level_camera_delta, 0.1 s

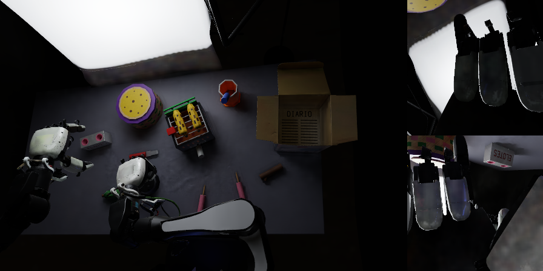R -356 777 36, -50 86 -6, 14 1 -99, 93, tips 34 133 69, 38 10 77, 22 73 5, 37 71 -9, 48 71 -25. L -512 667 136, 59 76 26, -26 -13 96, 93, tips 39 -133 72, 39 -12 78, 22 -72 11, 34 -72 -3, 47 -70 -18. Camera 867, -19 96 22, 98 20 0

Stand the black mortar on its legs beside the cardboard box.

R487509497499485500500 L500500500
